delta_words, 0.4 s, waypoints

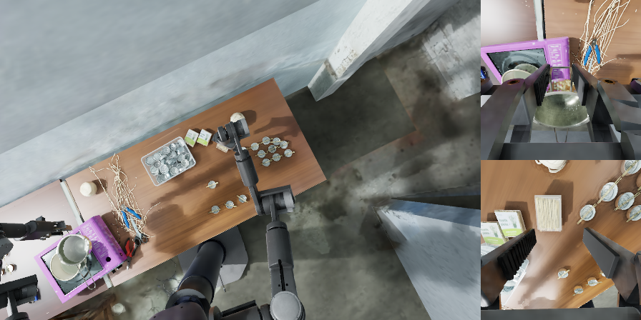R -65 1306 165, 0 100 1, 90 0 -43, 67. L -718 1157 -202, 9 98 -17, 87 0 49, 31. Camera 1431, 0 100 7, 100 0 0

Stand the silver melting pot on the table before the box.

R right 0 open 1 L right 126 down 108 away 72 ccw 21 close 31
